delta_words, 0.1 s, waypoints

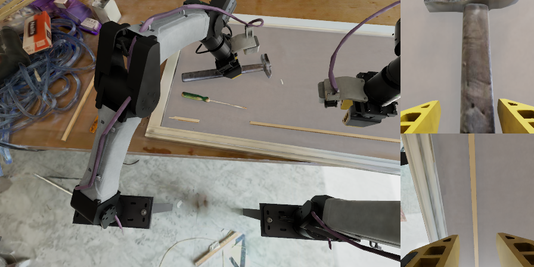R 334 418 206, -1 100 -1, 15 1 99, 32. L 97 517 437, 54 84 8, 14 0 -99, 49. Camera 545, -4 93 35, 100 4 0

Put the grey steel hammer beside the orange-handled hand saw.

R right 1 up 1 tipaway 0 open 1 L left 1 down 8 near 6 tipnear 1 open 1
